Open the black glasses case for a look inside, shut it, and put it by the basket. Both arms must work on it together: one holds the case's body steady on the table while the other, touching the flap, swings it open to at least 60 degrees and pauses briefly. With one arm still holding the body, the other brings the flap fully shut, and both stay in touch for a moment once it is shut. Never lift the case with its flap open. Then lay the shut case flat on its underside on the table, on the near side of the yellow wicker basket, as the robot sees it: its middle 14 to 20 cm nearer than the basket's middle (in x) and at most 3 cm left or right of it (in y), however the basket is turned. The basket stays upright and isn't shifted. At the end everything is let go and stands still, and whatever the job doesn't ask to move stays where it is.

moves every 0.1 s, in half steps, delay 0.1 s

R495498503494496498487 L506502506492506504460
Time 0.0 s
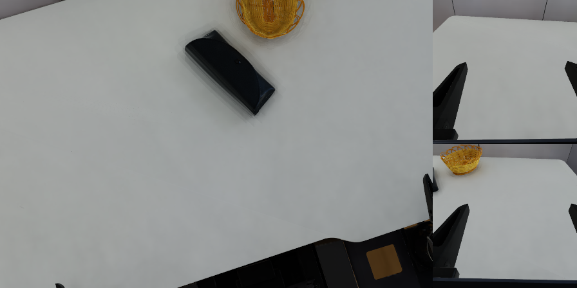C580 R593685276470502595595496530098 L433685227463503593593496537097

R490494505490494499487 L513506511485512506460
R479492514482488496492 L523508520479520508460
R472494522477486494500 L527510526475524511460
R462496532473484493500 L527512534473526512460
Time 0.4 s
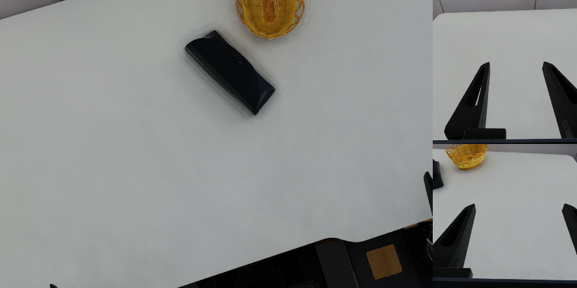C580 R591684277465509593593496536085 L436686229472511595596504527045

R457502541471486493500 L525512538475528511463
R450506551469486492500 L524512544476528509479
R445510558470488490500 L526514549475532511500
R438514560470488488500 L525516552474530508500
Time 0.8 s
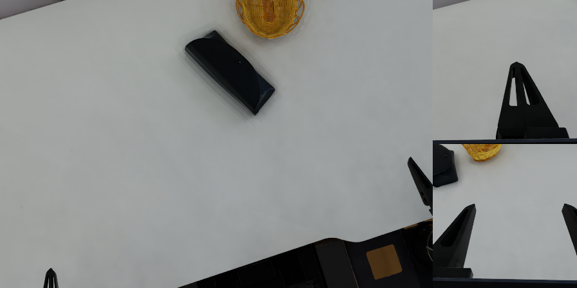C580 R583682284456523587589499545085 L441688237489524597599515507000

R437518557472486489500 L522518554475530506500
R457516541480492491500 L512512535484518503500
R461516542482496492500 L508510540486516504500
R451510547482494492500 L517508552487526506500
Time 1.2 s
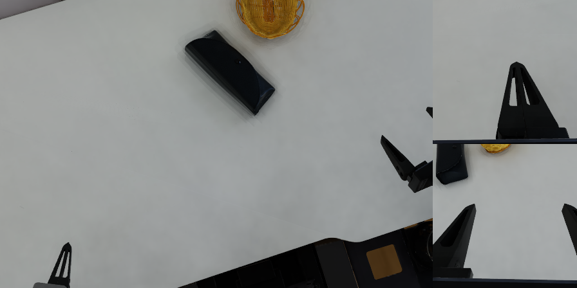C580 R573683293452536579585501552085 L446690246505537593597519487000

R458508539487494494500 L513510544486520504500
R454514538485494493500 L512512546487520502500
R446514541484492492500 L519508559488528504500
R457510534487494494500 L512508548489520503500
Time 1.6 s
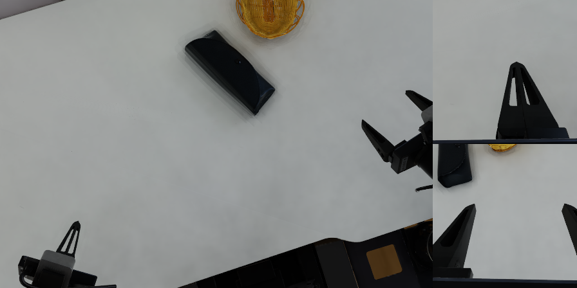C580 R565683300450544574583501556085 L449692255519544588593521470000

R457516534485494493500 L513508551489522501500
R448516536486494491500 L519506559491530503500
R453510533489496494500 L512510554489522501500
R454516531487496494500 L514510555490520499500
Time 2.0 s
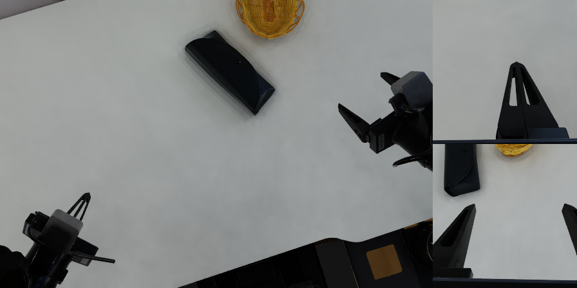C580 R556683306448550569580502559085 L451693265532550581586521453000

R449516534486494491500 L520508561490526499500
R452512531489494494500 L515508557492524499500
R450516530487494494500 L515510557492524498500
R448518529488494492500 L519510563492528498500
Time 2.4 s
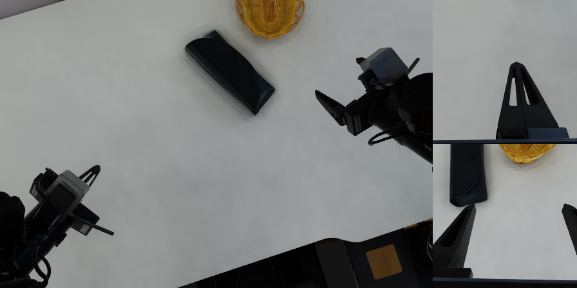C580 R548685311447557563578503562085 L455694276545554572577517439000

R450514530489496494500 L516510560492524498500
R450520526488496492500 L518510561493524496500
R443520526488496492500 L521508566494526494500
R448516525489496494500 L517508563496522494500
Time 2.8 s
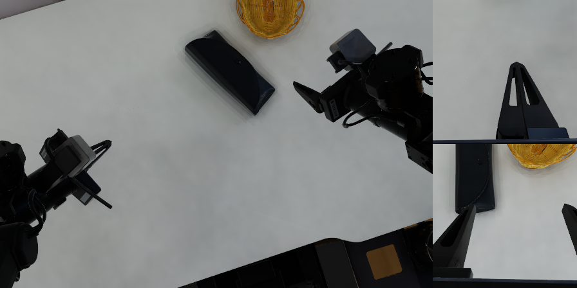C580 R539686316447563558576504565085 L458696287558555560565513425000

R448520525488496492500 L520512561496524494500
R441520525488494492500 L523508564496528492500
R445518520490494492500 L519508559496522492500
R444524517488494492500 L521512557496524488500
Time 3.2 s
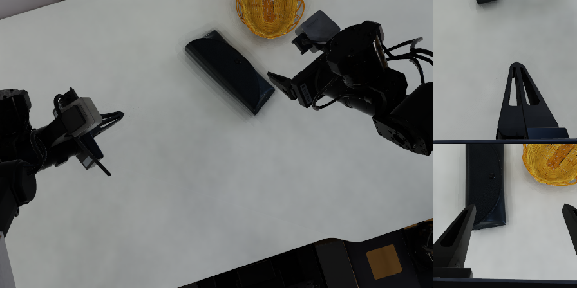C580 R529687320448568552573505568085 L462697299570553548552509415000

R437524517489494490500 L529510560498528487500
R446520518490496492500 L522510554499520489500
R451524514490496492500 L521512545497518489500
R455524510490496492500 L520504536500518487500
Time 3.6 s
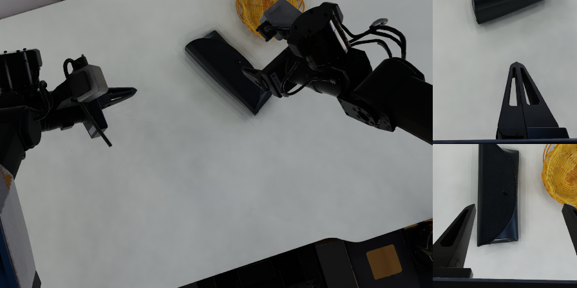C580 R519689323449573545571505570085 L467699309581548535538504408000

R453520510492496493500 L519506538499516489500
R461520508494498494500 L516510528499514491500
R468518506494498494500 L513506523501512492500
R476516503493498496500 L511504516500508494500
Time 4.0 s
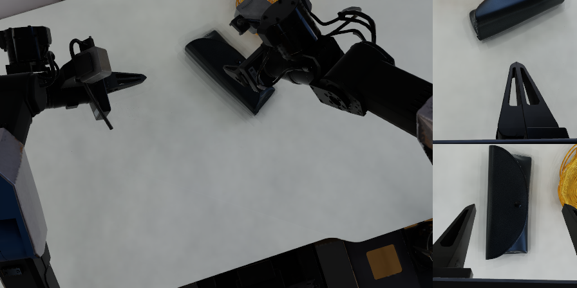C580 R512691324451577540569506572085 L470700315587542526528501404000

R480512504 L511502512500506494500
R482512503497500497500 L510500509500506494500
R482510503 L508502509499506496500
R482510503497500497500 L508504509499506496500
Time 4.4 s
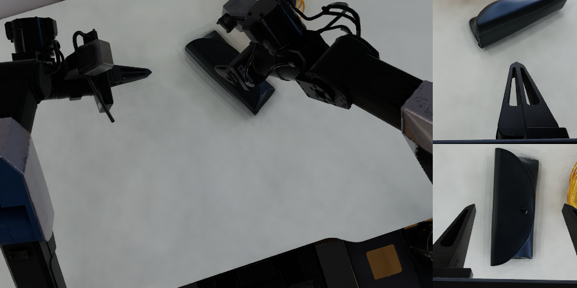C580 R508692324452579538568506573085 L472701317590538522523500403000

R484510503 L508502509500504494500
R491508503 L504500506
R496506501
R499504502
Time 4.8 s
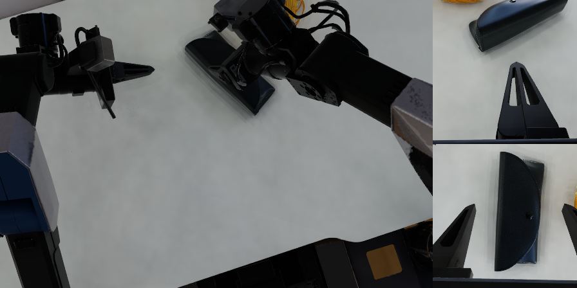C580 R506693324452580537567507574085 L473701318591536520521500402000

hold
hold
hold
hold
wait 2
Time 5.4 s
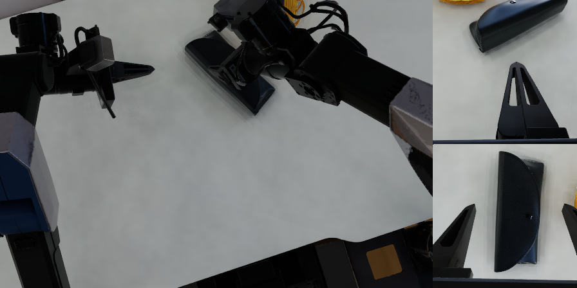C580 R506694324453580537568506573085 L473701319591536520521500402000

hold
R497524501498500499500
R496548501
R498546499
R501546496
R500538500498502499500
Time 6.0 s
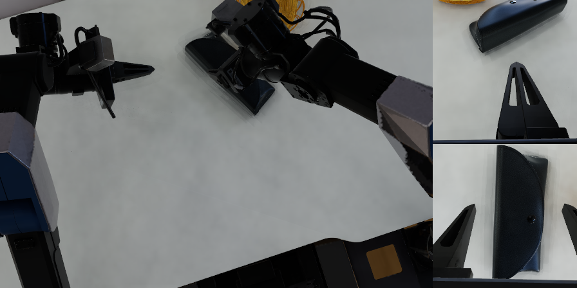C580 R506700325453580537568507573085 L473701319591536520521500402000

R501536498
R503532499
R500528500
R500520500
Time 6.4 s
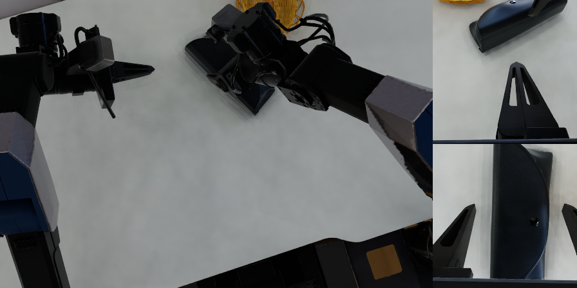C580 R505706325453581536569507572085 L473701319591536520521500402000

R500518500
R502518501
R502518501
R502518501
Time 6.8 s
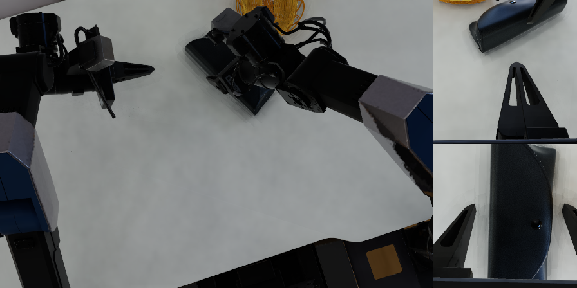C580 R505709325453581536569507572085 L473701319591536520521500402000

R500514500
R500508500
hold
hold
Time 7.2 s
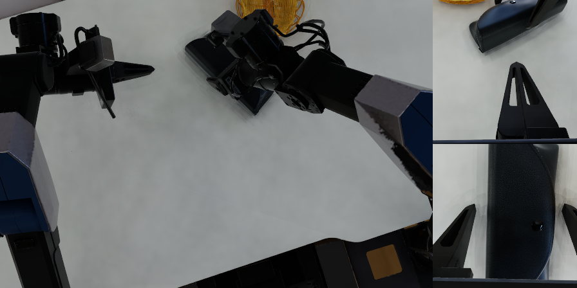C580 R505711325453581536569507572085 L473701319591536520521500402000

hold
R500500500500500500468
R502500501500500500468
R502500501500500500480
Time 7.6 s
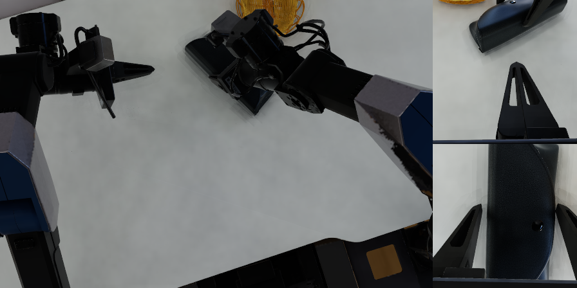C580 R505711325453581536569507572068 L473701319591536520521500402000

R500500500500500500490
R500500500500500500490
R500500500500500500490
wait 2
R499500496500492500490
R498500493500484500490
R496500488498474499490
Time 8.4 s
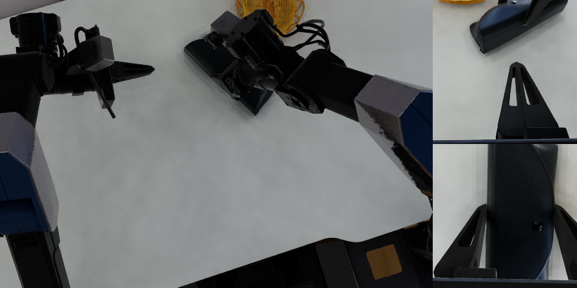C580 R505711324452580535566507575063 L473701319591536520521500402000

R496502486498468499490
R496502486498466499490
R496504488498464499490
R496504488498464499490
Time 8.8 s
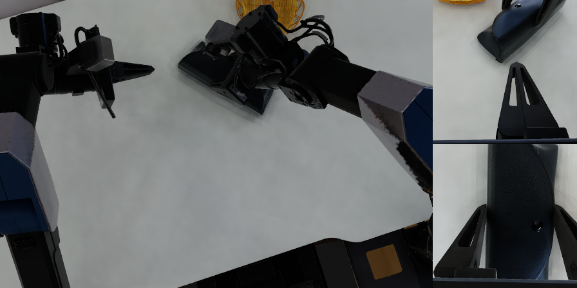C580 R503711321445581522547507588063 L473701319591536520521500402000

R496504488498466499490
R496502488500466500490
R493502489500464500490
R497504495498480499490
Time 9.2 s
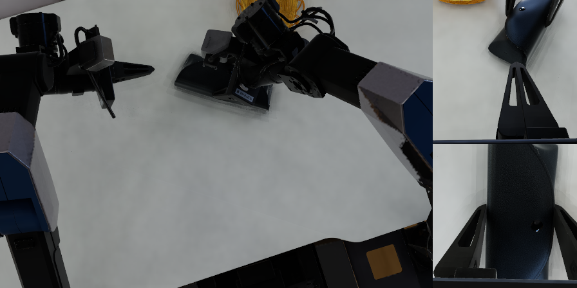C580 R502711317441581508522507597063 L473701319591536520521500402000

R497504497498480499490
R497502491498470499490
R497504495498480499490
R498504499500486500490
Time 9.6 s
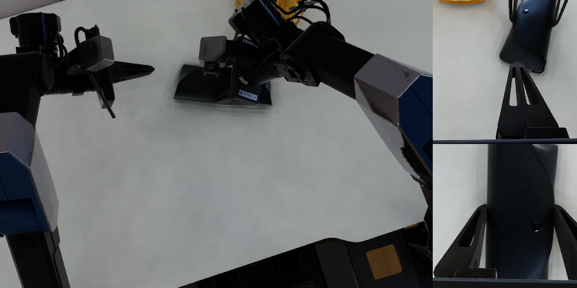C580 R502711315441581497505508600063 L473701319591536520521500402000

R497502495500482500490
R499504497498488499490
hold
hold
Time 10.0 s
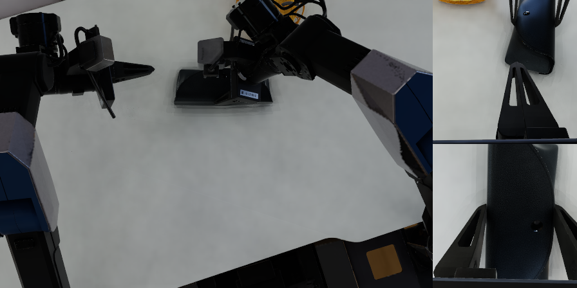C580 R501711314441581492496508600063 L473701319591536520521500402000

hold
hold
L524510504
L548522507501502503500
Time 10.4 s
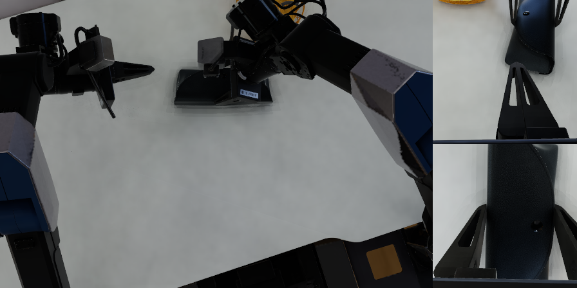C580 R501711315441581491496508600063 L474701319591536520522499402000

L568536505
L568544505
L544534502
L525526500
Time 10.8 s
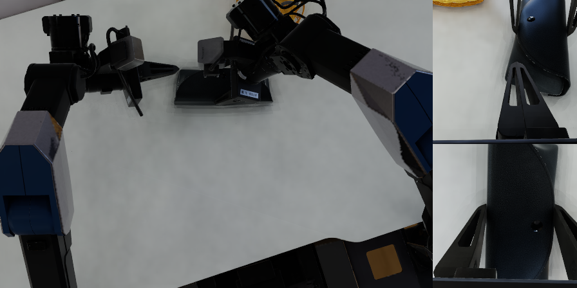C580 R501711315441581491496508600063 L485707320591536519520500402000

L516524501
L508530501
L503536499
L501538498
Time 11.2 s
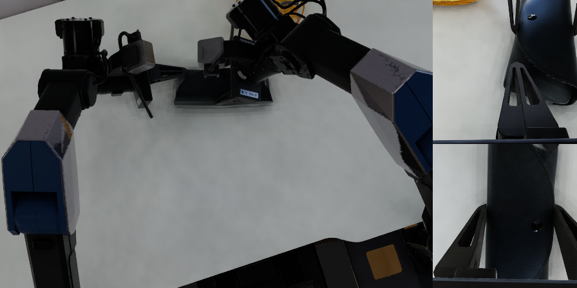C580 R501711315441581491496508600063 L487711321591536519520501402000

L501538498
R500498500511500499490 L501534496
R499496497519500500490 L499530496493500502500
R498492493534500500490 L500530494493500502500
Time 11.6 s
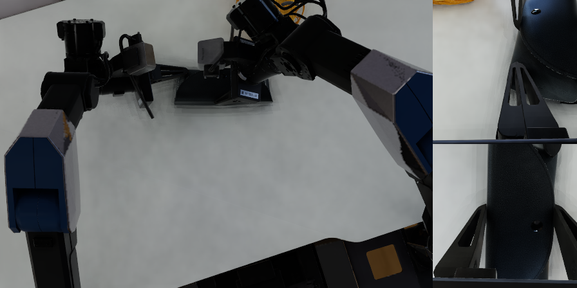C580 R501711314441581493496505600063 L487712322592534520520504402000

R499488491542500501490 L500528494493500502500
R499488491544500502490 L500528494493500502500
R499488489544500502490 L500528494491500503500
R499490489544500502490 L500528494491500503500
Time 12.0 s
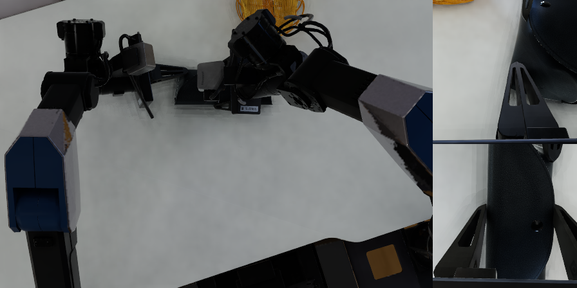C580 R501709313441579516496477597063 L487713322592534520519504402000

R500490487544500502490 L500526494493498502500
R500492487544500502490 L500526494493498502500
R500492487543500504490 L500524494492498504500
R500494487541500503490 L501524492492500504500
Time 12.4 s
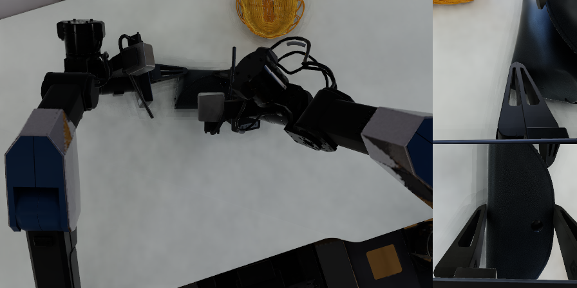C580 R501708311440572535496453588063 L487713322592534520520504402000

R500494487541500503490 L501524492492500504500
R500496487541500503490 L501524492491500503500
R500498487539500502490 L501524492491500501500
R501500485539502502490 L501524492491500501500
